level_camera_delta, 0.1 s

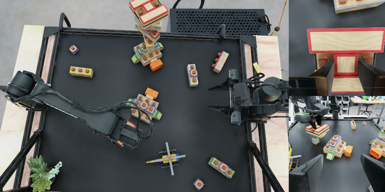R 234 758 213, -94 33 6, 6 0 100, 57. L -102 867 118, 6 99 9, 83 0 -56, 31. Camera 959, 0 96 28, 100 0 0

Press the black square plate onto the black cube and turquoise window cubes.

R500500500500500500501 L501505500499501500469
